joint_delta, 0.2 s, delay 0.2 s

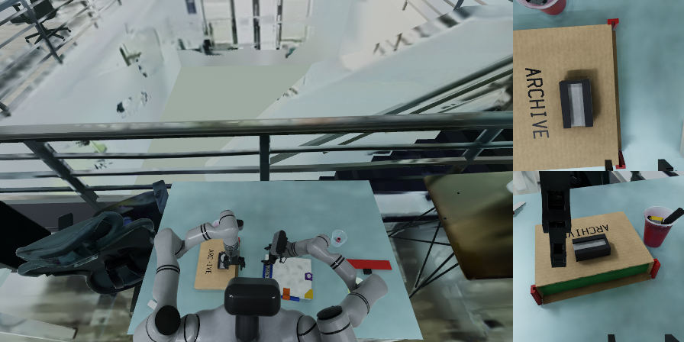R joints 30 90 -112 -99 -105 -67 143, 325 -53 109, 15 61 -78, 97 -24 0, 58. L joints -73 -94 118 85 98 107 -251, 259 85 152, -16 2 -99, -6 -100 -1, 54. Camera -72 -48 1233, 62 4 -78, 2 -100 -3

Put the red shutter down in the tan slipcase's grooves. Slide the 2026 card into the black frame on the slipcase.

R420422561450537491516501 L434423513416504481491494
